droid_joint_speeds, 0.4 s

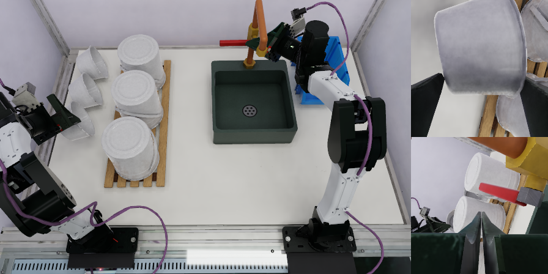R joints 5 112 81 25 -42 58, 522 -126 263, 68 73 -8, 31 -38 -87, 0. L joints 38 83 57 -29 35 3, 317 432 140, 72 -16 -67, 22 -87 44, 78. Camera -171 1 943, 48 1 -88, 0 -100 -1

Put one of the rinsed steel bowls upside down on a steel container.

[0.00, 0.00, 0.00, 0.00, 0.00, 0.00, 1.00, 0.00, 0.00, 0.01, -0.01, 0.01, 0.02, 0.58]
